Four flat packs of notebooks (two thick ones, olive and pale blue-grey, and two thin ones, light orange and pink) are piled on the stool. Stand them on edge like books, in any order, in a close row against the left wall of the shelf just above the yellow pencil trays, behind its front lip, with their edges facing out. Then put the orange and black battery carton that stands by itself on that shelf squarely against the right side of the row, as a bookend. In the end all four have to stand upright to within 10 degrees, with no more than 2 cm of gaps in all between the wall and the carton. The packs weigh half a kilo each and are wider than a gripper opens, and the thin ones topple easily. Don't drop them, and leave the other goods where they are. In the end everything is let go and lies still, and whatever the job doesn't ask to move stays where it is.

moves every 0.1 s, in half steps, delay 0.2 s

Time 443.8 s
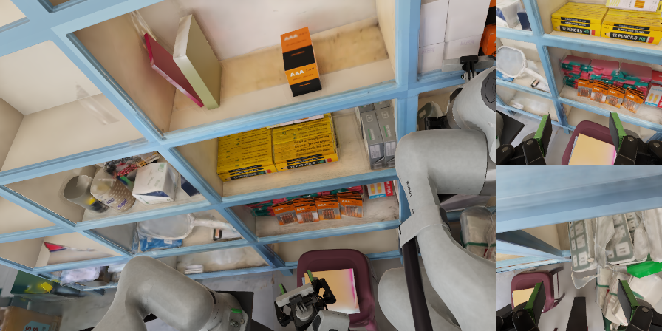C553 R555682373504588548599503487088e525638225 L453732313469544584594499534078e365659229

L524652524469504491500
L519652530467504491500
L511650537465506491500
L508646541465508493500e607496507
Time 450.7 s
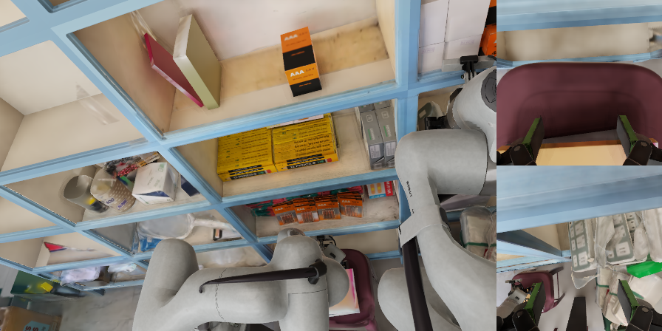C553 R555682373504588548599503487088e525638225 L461849355501594534600499498088e462695297

L490498459e494500452
L488498453
L487498445
L485500439
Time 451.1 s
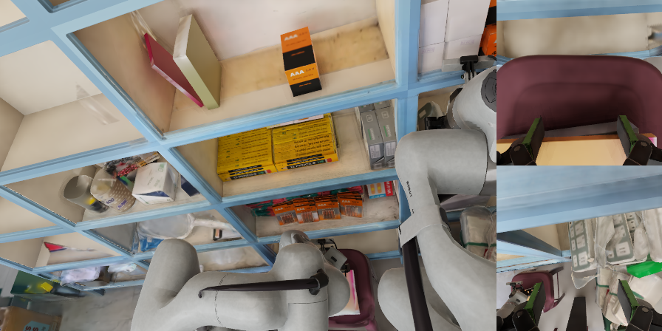C553 R555682373504588548599503487088e525638225 L461849352502594535600499498088e462696292

L483500439
L482502435
L480502433e490494449
L480502431e487492447
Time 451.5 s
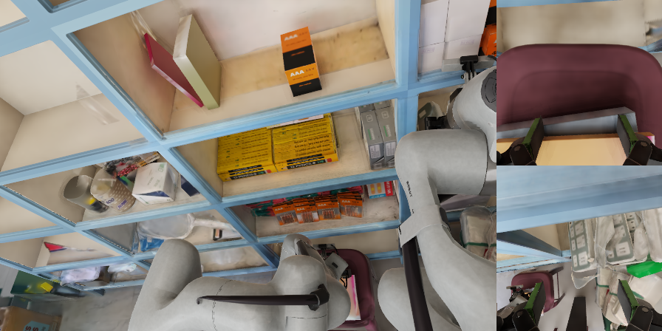C553 R555682373504588548599503487088e525638225 L462849347503593536600498497088e461696286

L481502441
L480502456496500504500
L479472470497500506500
L478442480499500506500
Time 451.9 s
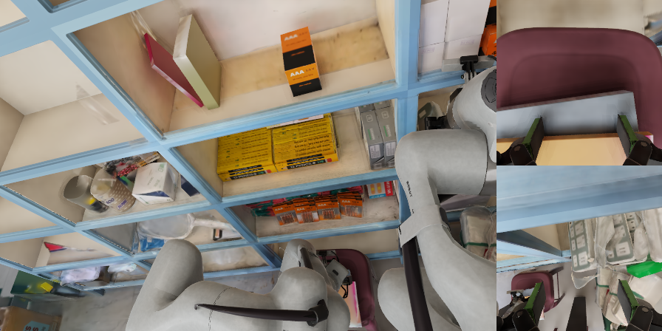C553 R555682373504588548599503487088e525638225 L462848341503593535600498497088e460696280

L481422464507510509500
L485406447515520515500
L488412433524530520500
L487422425530536523500
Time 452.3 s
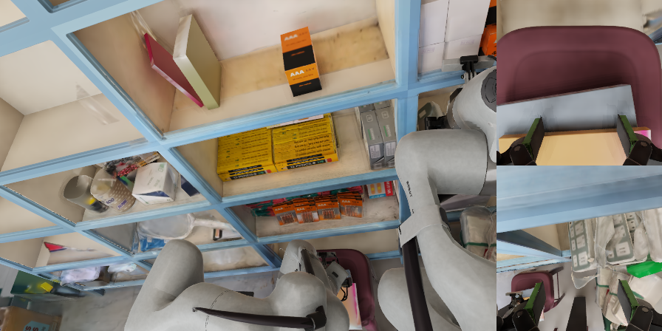C553 R555682373504588548599503487088e525638225 L462844339504593537600499493088e457692272

L486434427534538525500
L482442435534536525500
L481448443534534527500
L481450447534530527500
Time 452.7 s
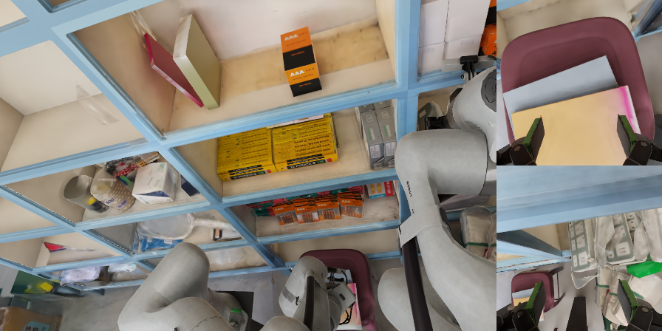C553 R555682373504588548599503487088e525638225 L464837328503588548596510475088e447688254

L484450449533528529500
L487454445531528531500e427452448
L491456443531528535500
L493460440531528537500
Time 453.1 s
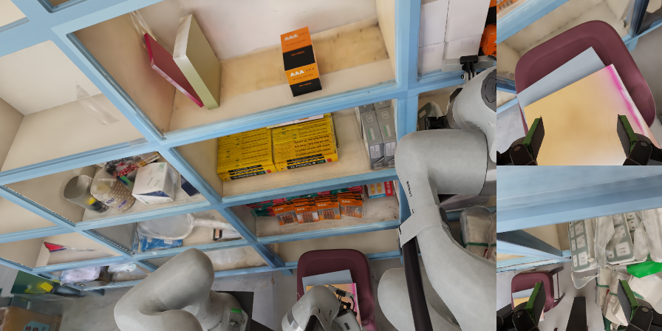C553 R555682373504588548599503487088e525638225 L463832319504578563589526462088e431686237

L495462442530526540500
L493464442530528542500
L489472445530526546500
L485478443528524548500
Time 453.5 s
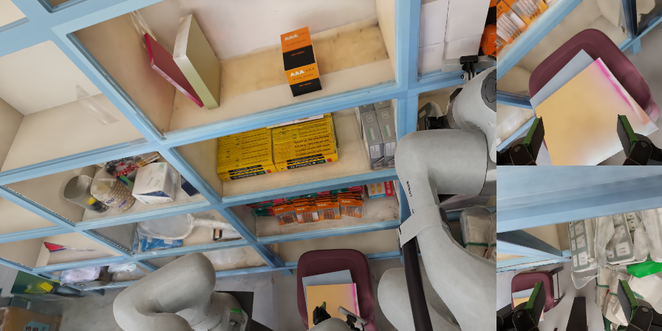C553 R555682373504588548599503487088e525638225 L465827311505566575577545455088e422683231

L485486445528522550500
L487490447529522552500e489512493
L490498453529520554500e491528493
L492506459529520554500
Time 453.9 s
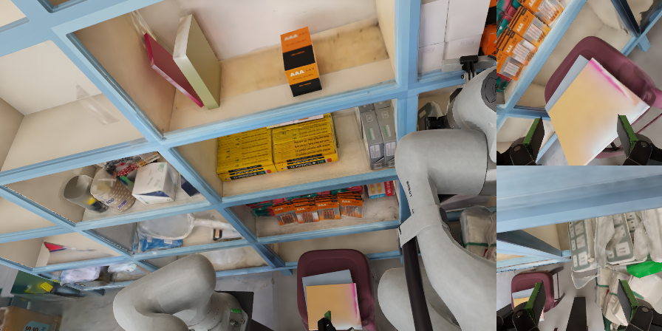C553 R555682373504588548599503487088e525638225 L466824303505554584561565454088e418683229

L491522467529518554500
L492534473529516554500
L494548482529516556500e498600498
L497554488525512556500e498606502
